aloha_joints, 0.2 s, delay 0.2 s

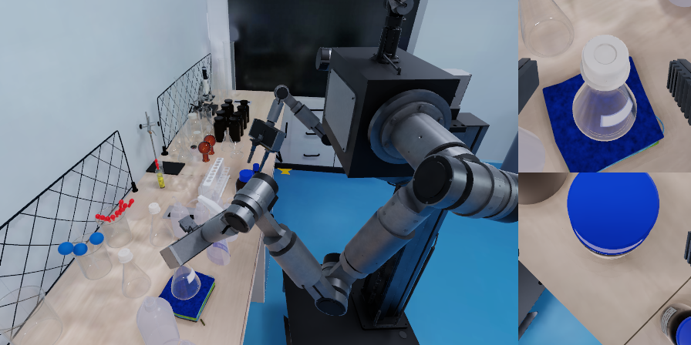R joints 94 -79 -67 -123 33 112 -40, 376 -345 136, 36 24 -90, 56 -83 0, 72. L joints -106 -99 110 -125 -15 103 17, 566 189 248, 48 -49 -73, -71 -70 0, 57. Torso joints 653. Base. Camera 401 695 806, -3 -82 -56, -100 4 0
[-1.856, -1.731, 1.914, -2.179, -0.255, 1.796, 0.290, 0.62, 1.640, -1.375, -1.167, -2.148, 0.574, 1.960, -0.691, 0.78, 0.653, 0.000, 0.000, 0.000]

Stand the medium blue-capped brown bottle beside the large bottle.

[-1.856, -1.731, 1.914, -2.179, -0.255, 1.796, 0.290, 0.62, 1.674, -1.346, -1.113, -2.220, 0.629, 2.072, -0.662, 0.78, 0.653, 0.000, 0.000, 0.000]
